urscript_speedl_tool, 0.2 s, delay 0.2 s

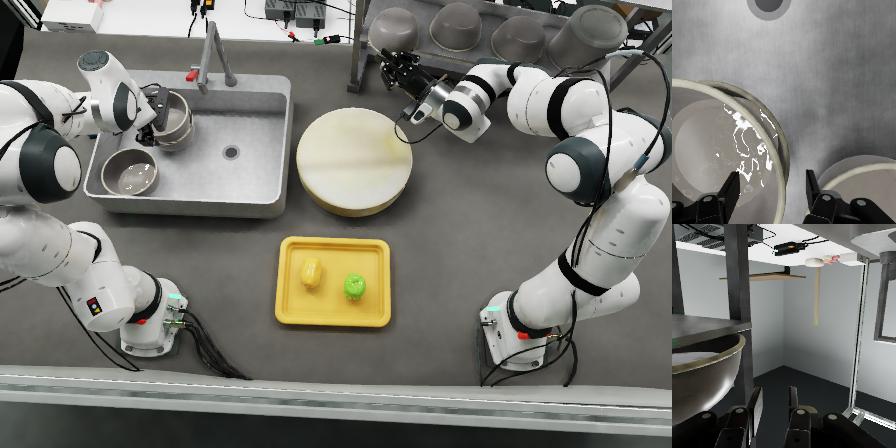R 144 910 850, -75 -9 66, -66 0 -75, 26. L -537 1089 702, 0 100 8, -3 8 -100, 59. Camera 1220, 1 94 35, 100 -1 0

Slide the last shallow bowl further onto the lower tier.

speedl(in_tool([0.012, -0.084, 0.047, 0.02, 0.00, 0.01]), a=5) # right
rq_move(180) # right
speedl(in_tool([-0.005, -0.005, 0.001, -0.01, -0.03, 0.00]), a=5) # left
rq_move(90) # left
